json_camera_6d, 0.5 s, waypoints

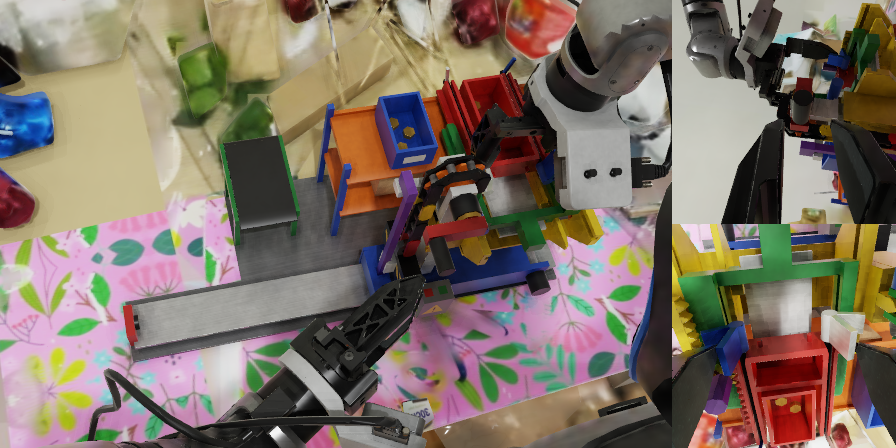R 159 -54 657, -17 47 87, -97 7 -23, 77. L 55 51 568, 72 -64 26, 4 41 91, 26. Camera 715, 10 -45 -89
{"right": {"position": [0.159, -0.054, 0.657], "rotation": [0.165, 0.882, -0.441, -0.971, 0.067, -0.229], "gripper": 0.077}, "left": {"position": [0.055, 0.051, 0.568], "rotation": [0.689, 0.650, -0.319, 0.035, 0.410, 0.911], "gripper": 0.026}}

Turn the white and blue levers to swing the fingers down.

{"right": {"position": [0.159, -0.054, 0.657], "rotation": [0.157, 0.882, -0.445, -0.974, 0.064, -0.217], "gripper": 0.067}, "left": {"position": [0.055, 0.051, 0.568], "rotation": [0.691, 0.648, -0.321, 0.032, 0.416, 0.909], "gripper": 0.027}}
